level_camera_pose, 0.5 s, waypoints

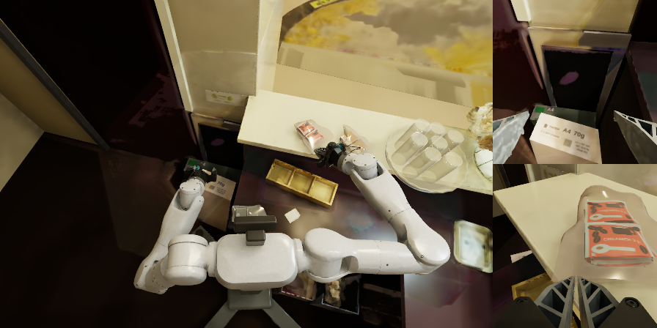R 300 1011 593, -50 56 66, 79 0 61, 1. L -189 1145 569, 7 61 79, 99 2 -11, 83. Camera 1279, 0 89 46, 100 0 0
R575753398450556566579500561001 L453786392507561579599502489083

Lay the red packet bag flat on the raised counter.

R575756398450556566579500561030
